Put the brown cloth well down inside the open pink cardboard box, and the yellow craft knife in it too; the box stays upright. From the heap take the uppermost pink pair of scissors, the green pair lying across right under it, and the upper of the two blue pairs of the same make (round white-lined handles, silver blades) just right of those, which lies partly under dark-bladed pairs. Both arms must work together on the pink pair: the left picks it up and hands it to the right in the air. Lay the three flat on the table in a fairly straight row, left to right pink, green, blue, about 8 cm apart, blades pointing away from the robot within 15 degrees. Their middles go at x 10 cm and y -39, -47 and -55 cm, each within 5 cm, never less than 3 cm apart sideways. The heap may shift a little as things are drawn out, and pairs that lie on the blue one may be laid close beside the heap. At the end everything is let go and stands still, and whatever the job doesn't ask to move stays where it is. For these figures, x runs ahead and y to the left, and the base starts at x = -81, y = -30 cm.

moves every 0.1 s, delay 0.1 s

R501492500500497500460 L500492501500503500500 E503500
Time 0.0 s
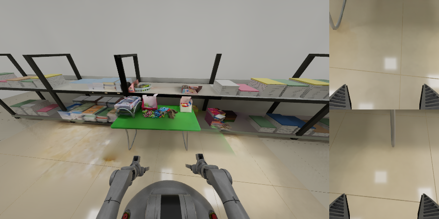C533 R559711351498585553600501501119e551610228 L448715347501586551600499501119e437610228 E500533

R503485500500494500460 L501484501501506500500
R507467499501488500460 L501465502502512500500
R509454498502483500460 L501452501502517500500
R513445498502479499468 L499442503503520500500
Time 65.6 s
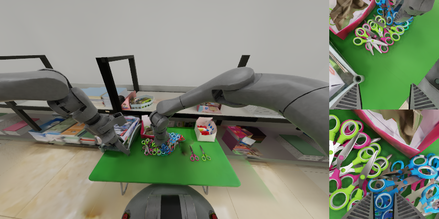C533 R494658367504596526576480561032e561537325 L443622337521596518565500424082e381506264 E500533

R495486485
R496485484
R493482483e496473499
R492481483e493468498
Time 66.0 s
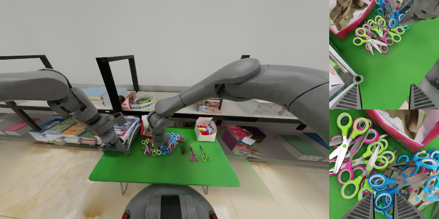C533 R493654360504596526576480561032e561531325 L443622337521596518565500424082e381506264 E500533

R494473487
R497468488
R497471493
R498478497e497473495
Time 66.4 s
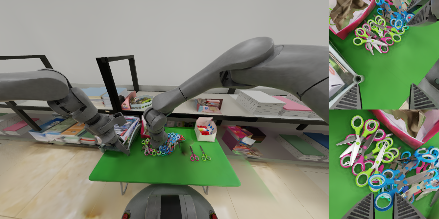C533 R491644354504596526576480562032e560520324 L443622337521596518565500424082e381506264 E500533

R498488499e496480496
R499494502
hold
hold
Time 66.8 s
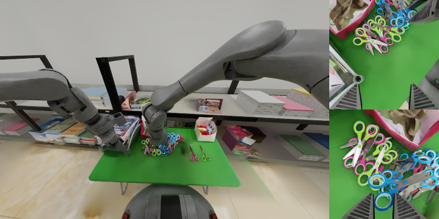C533 R491640353503596527576480562032e560514323 L443622337521596518565500424082e381506264 E500533

hold
R508501501500498501500
R515502502500497503500
R535504507502494505500
R549506509503492507500e564491490
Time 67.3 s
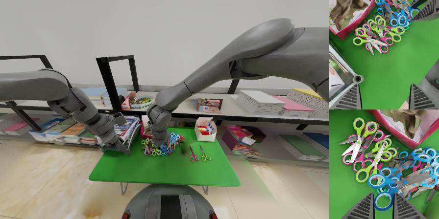C533 R495641353500596527574482565032e566513322 L443622337521596518565500424082e381506264 E500533

R558507509502491509500
R559505510502490510500
R561505509502491510500
R560505509502491510500e579516452
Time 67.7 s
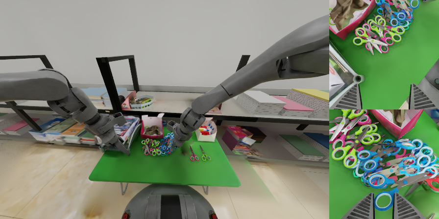C533 R519645356485595529565487575032e594512314 L443622337521596518565500424082e381506264 E500533

R559504507503491510500e573521444
R563507504502492509500
R560505502502492510500
R560502505504492510500e544536426
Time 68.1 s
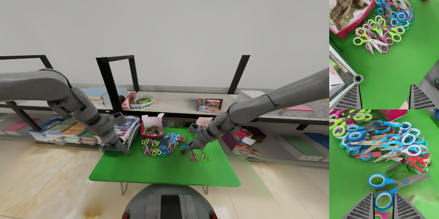C533 R543650357469591527554494584032e621519293 L443622337521596518565500424082e381506264 E500533

R560501502504491510500e534544424
R564506496503493510500
R563504497503492510500
R561501499504491510500
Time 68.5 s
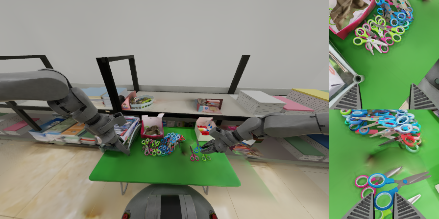C533 R567652354453585523541498591032e633532268 L443622337521596518565500424082e381506264 E500533

R564505495504491509500e499529484
R565511488503491508500e498525504
R554525481500493506500
R539533482499494503500
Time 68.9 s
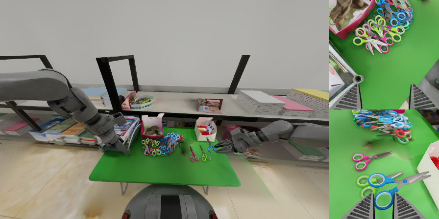C533 R591652354439576522530496595032e633541264 L443622337521596518565500424082e381506264 E500533

R519537485498496500500
R506537488498498499500
R500524495
R500515497
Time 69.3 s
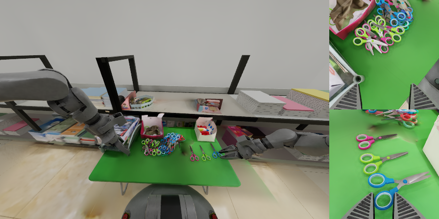C533 R598663350437576519525497597032e631547272 L443622337521596518565500424082e381506264 E500533

R500506500
R500502501
R500500503
R500500502
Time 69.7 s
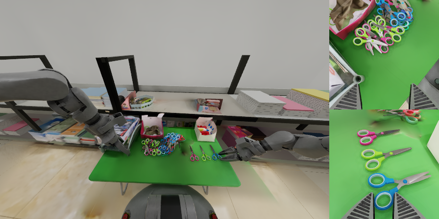C533 R598666349437576518525498597032e630549273 L443622337521596518565500424082e381506264 E500533

R500500502
R501500503
R501500502
hold
hold
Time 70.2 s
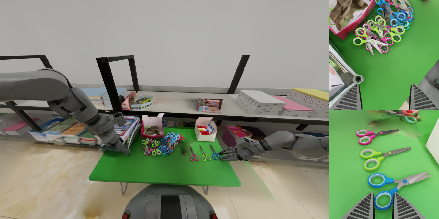C533 R598666350438576518525497597032e630549273 L443622337521596518565500424082e381506264 E500533

hold
R500499500500500500517
R500498500500500500517
R500485500499500500511
R500474499
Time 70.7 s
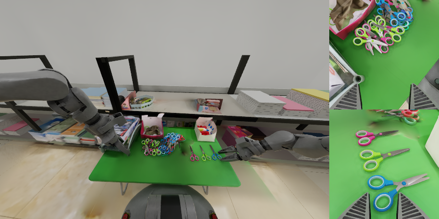C533 R597664350437576518525497597046e630548272 L443622337521596518565500424082e381506264 E500533

R500460504497500490500
R499451510495500481500
R496439522495500476500e504473475
R495432528495500472500e501471493
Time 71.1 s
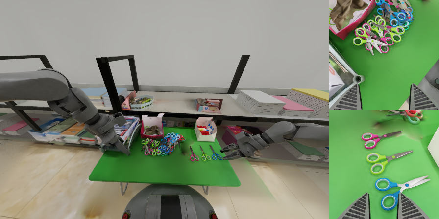C533 R598655348447584512525502597047e633539267 L443622337521596518565500424082e381506264 E500533

R496443523497501477500e500474504
R499456516498501482500e499475510
R501478509500500491500
R503495502500499497500
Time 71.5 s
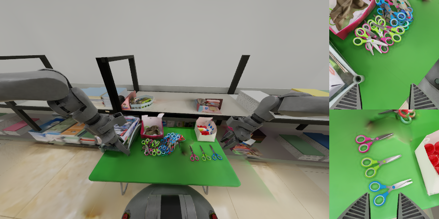C533 R596638355469595508526501597047e633531267 L443622337521596518565500424082e381506264 E500533

R503500500
R502500500
R502500500
R502500500
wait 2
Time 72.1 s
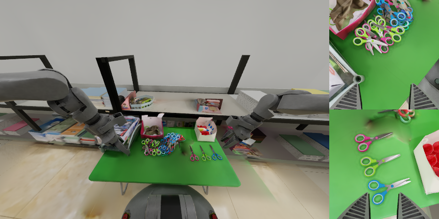C533 R596637355470595508525500597047e633530267 L443622337521596518565500424082e381506264 E500533

hold
hold
hold
hold
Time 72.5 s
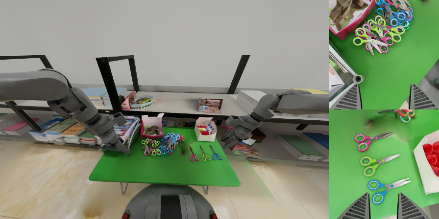C533 R596637355471595508525500597047e633530267 L443622337521596518565500424082e381506264 E500533

hold
hold
hold
hold
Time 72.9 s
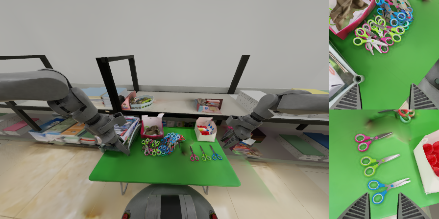C533 R596637355471595508525500597047e633530267 L443622337521596518565500424082e381506264 E500533

hold
hold
hold
hold
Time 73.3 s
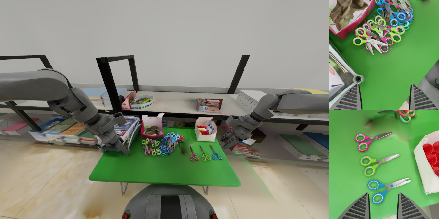C533 R596637355471595508525500597047e633530267 L443622337521596518565500424082e381506264 E500533

done
